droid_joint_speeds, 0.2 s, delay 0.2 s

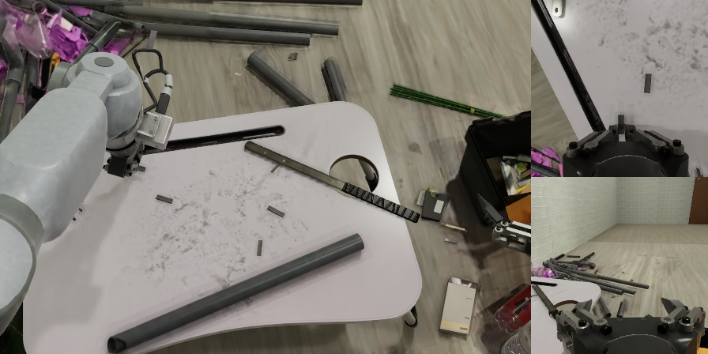R joints -67 81 59 107 0 -25 -43, 540 -347 129, 93 24 -26, 25 -97 1, 97. L joints 150 76 -79 -39 -26 -1 52, 717 187 25, 24 1 -97, -89 40 -22, 7. Camera 138 68 981, 48 -8 -87, -16 -99 0

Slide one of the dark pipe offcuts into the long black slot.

[0.00, 0.00, 0.00, 0.00, 0.00, 0.00, 0.00, 0.00, 0.23, 0.18, -0.19, 0.43, -0.24, 0.49, -0.12, 1.00]
